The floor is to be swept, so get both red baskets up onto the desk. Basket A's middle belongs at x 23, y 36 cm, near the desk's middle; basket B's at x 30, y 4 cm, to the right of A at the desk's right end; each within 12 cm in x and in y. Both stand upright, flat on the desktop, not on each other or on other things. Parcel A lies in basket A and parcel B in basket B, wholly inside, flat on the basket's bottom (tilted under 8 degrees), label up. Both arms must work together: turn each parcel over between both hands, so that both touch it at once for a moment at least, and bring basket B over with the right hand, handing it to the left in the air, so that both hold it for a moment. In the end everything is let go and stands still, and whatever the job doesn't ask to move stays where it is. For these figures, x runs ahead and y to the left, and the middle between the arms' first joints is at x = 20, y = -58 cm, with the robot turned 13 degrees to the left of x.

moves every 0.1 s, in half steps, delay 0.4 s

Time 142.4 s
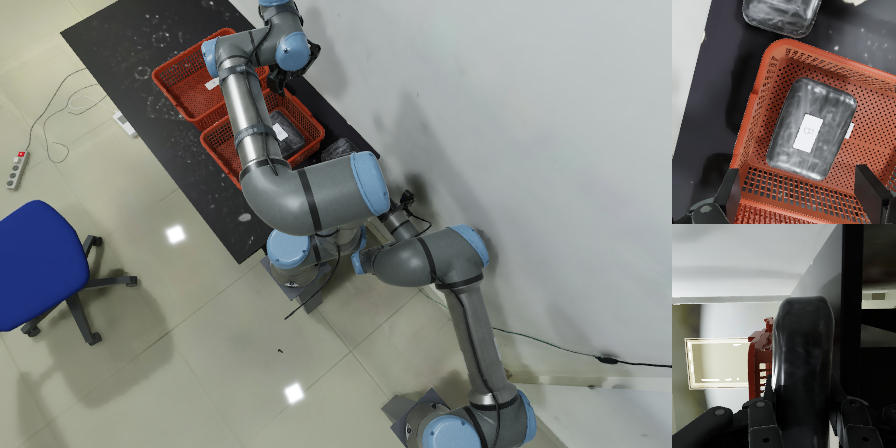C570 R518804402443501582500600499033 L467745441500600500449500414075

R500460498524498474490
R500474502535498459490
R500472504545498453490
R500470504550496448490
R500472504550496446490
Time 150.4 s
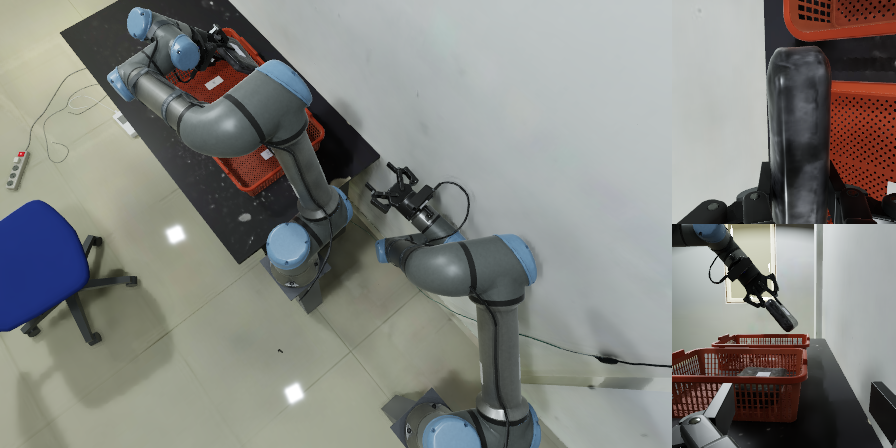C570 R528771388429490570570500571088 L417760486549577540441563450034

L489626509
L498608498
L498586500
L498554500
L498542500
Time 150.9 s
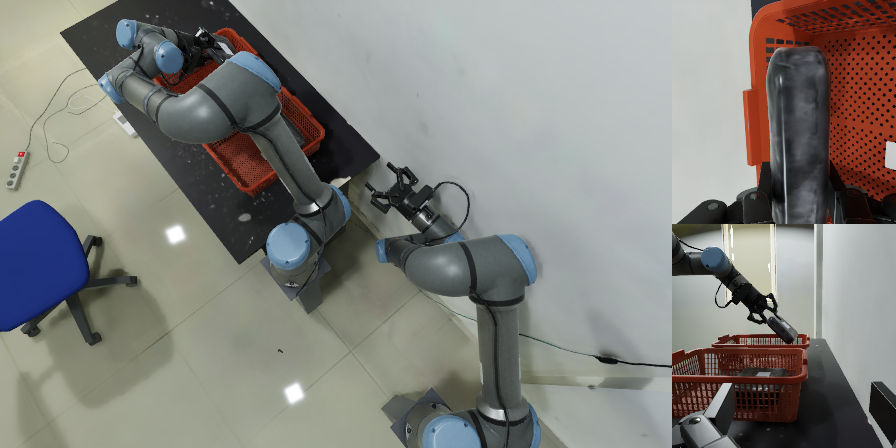C570 R528771388429490570570500571088 L402778499555571544445570455034

L498520500
L498510500
L498504498
L498504498
L498504500
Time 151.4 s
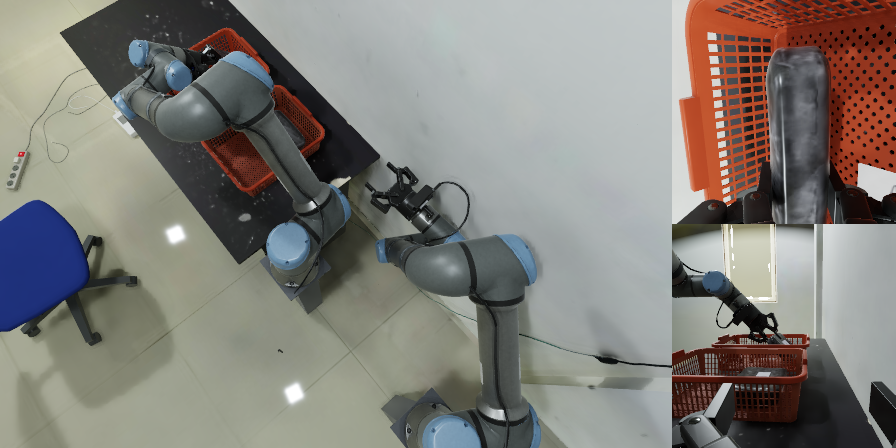C570 R528771388429490570570500571088 L402793499555571544445570455034

L498504500
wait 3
L498502498500500500540
L496502498500500500540
L491508493500500500540
L487514489500500500540
L481522485500500500536
L479526484500500500524
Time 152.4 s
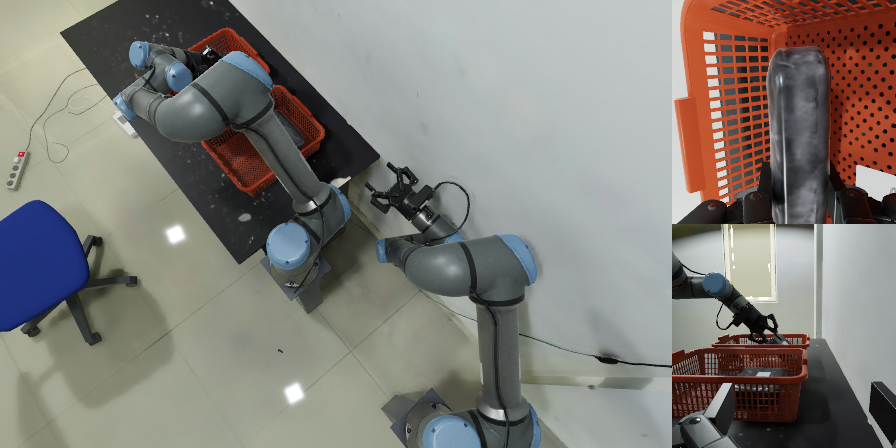C570 R528771388429490570570500571088 L402794499555571545445571455037

L474528480500500500512
L474526478
L466510472
L462494469
L470458476
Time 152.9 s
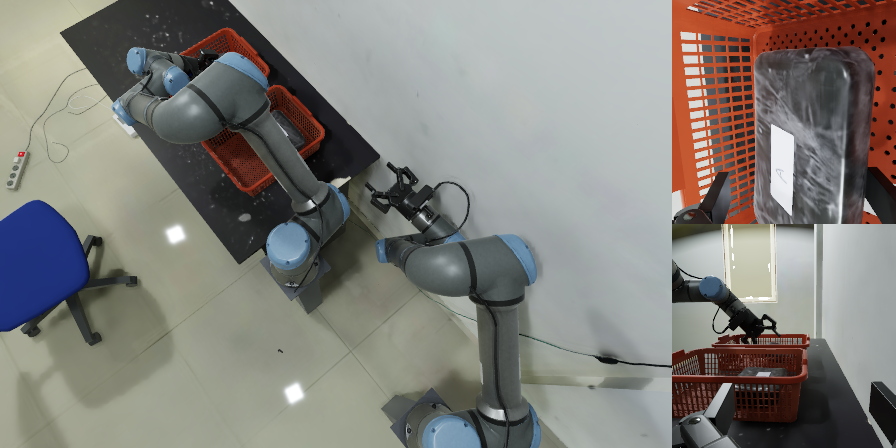C570 R528771388429490570570500571088 L399798497555571545445571455087

L483428489
L494390498
L496370500
L498368502
L500382502
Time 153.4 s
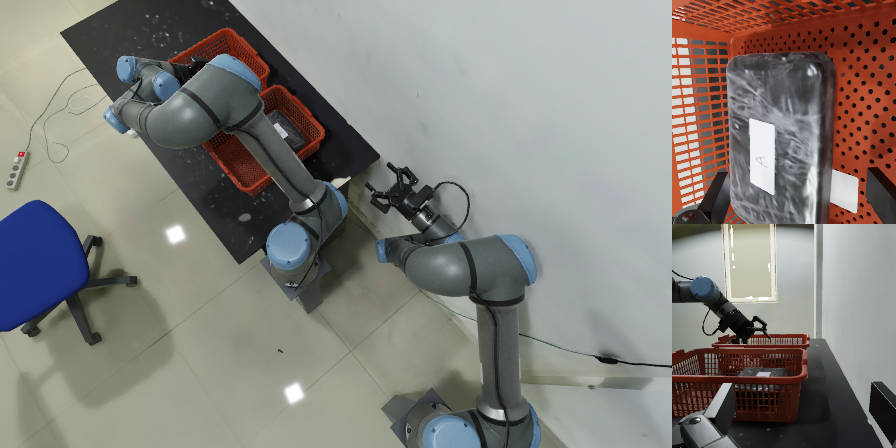C570 R528771388429490570570500571088 L392797491555571544446571454087

L500418502
L500442502
L502474502
L500484502
L502494502
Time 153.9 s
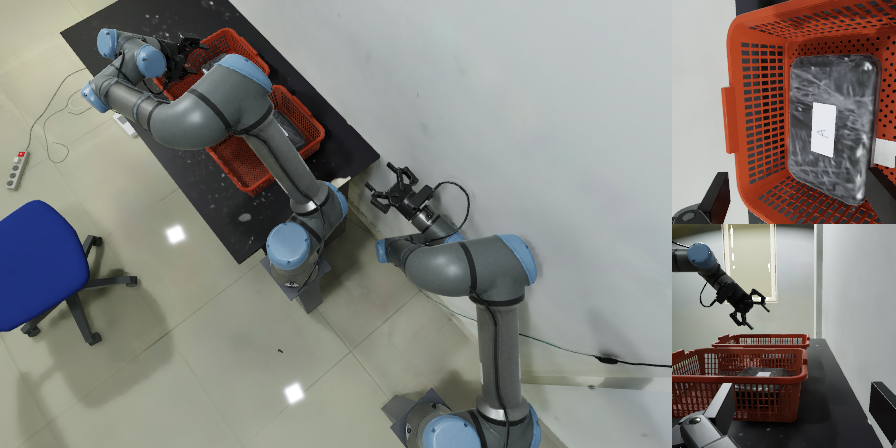C570 R528771388429490570570500571088 L392772491555571544446571455087

L500494502
L502494502
L502494502
L502496502
hold
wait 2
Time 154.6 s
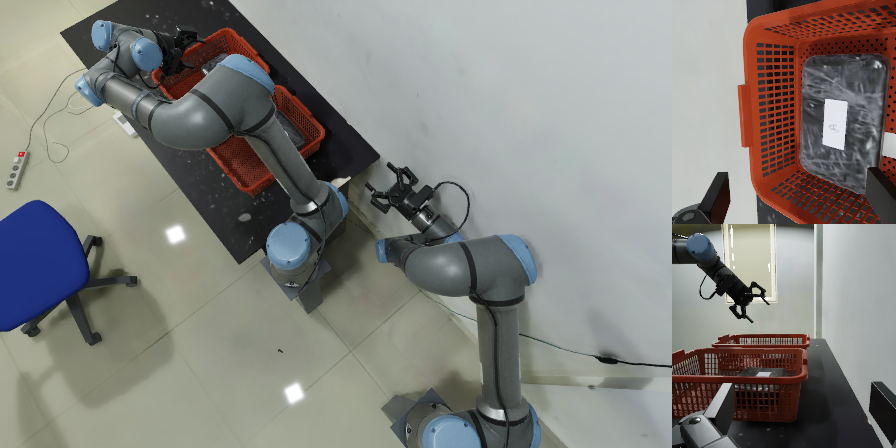C570 R528771388429490570570500571088 L392767491555571544446571455087

hold
hold
hold
hold
hold
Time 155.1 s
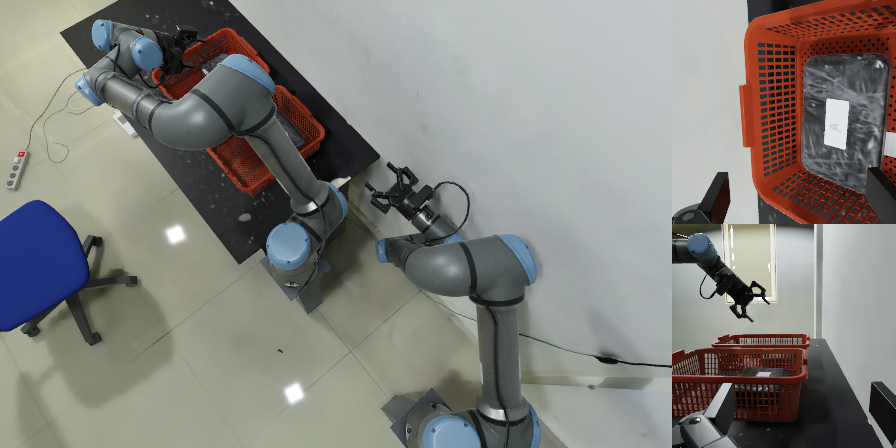C570 R528771388429490570570500571088 L392767491555571545445571455087

hold
hold
hold
hold
hold
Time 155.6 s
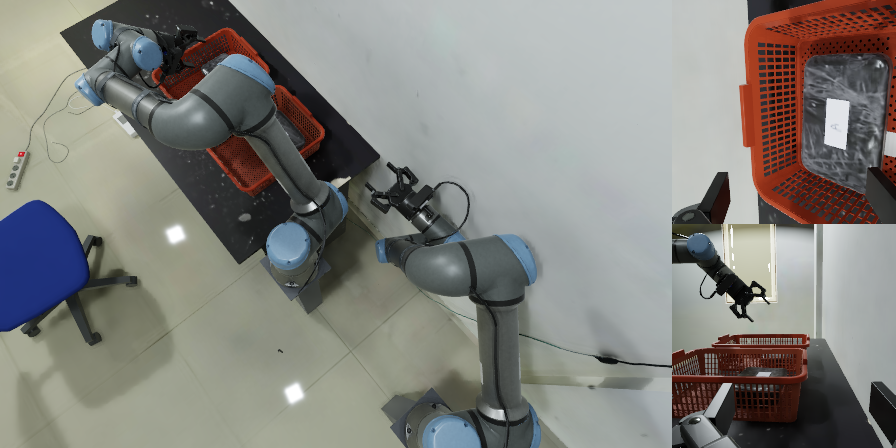C570 R528771388429490570570500571088 L392767491555571545445571455087

done
